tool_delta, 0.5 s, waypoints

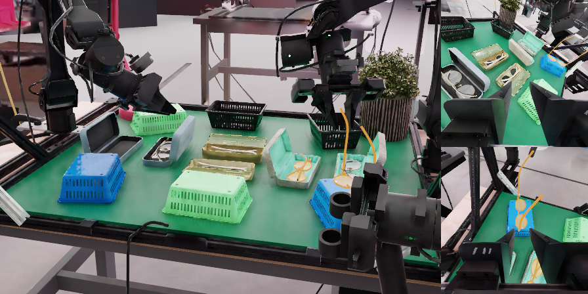R 239 330 1005, 7 74 -66, -99 -1 -12, 26. L -109 325 1075, 81 56 17, 40 -32 -86, 30. Camera 485, 0 35 94, 100 0 0

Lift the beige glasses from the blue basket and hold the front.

R501497531501501501501 L500500500500500500499
